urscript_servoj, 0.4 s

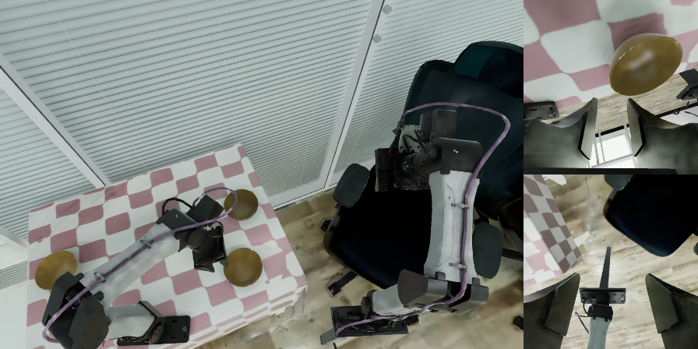R joints -12 86 110 -87 -6 -10, 278 -357 296, 45 0 -89, -1 -100 -1, 87. L joints -38 79 57 -58 10 -49, 151 120 101, 3 -24 -97, 16 -96 25, 39. Camera -99 1 953, 55 -2 -84, -4 -100 -1
servoj([-0.2091, 1.5083, 1.9149, -1.5191, -0.1008, -0.1723]) # right
rq_move(0) # right
servoj([-0.6650, 1.3767, 0.9887, -1.0090, 0.1752, -0.8509]) # left
rq_move(140) # left

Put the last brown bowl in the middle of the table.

servoj([-0.7048, 1.4088, 0.9073, -0.8896, 0.1547, -0.8890]) # left
rq_move(137) # left
